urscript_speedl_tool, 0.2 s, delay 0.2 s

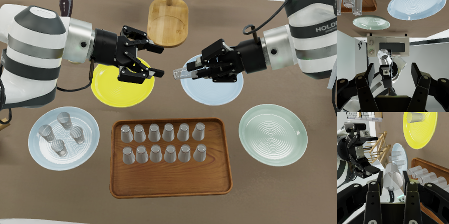R 76 659 479, -92 38 -4, 39 92 -2, 33. L -3 650 496, 93 38 2, -2 -1 100, 68. Camera 850, 2 87 49, 100 -2 0

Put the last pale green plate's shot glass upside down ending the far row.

speedl(in_tool([0.000, -0.002, 0.017, 0.23, -0.02, -0.01]), a=5) # right
rq_move(255) # right
speedl(in_tool([-0.003, -0.001, 0.028, -0.02, -0.25, 0.00]), a=5) # left
rq_move(58) # left
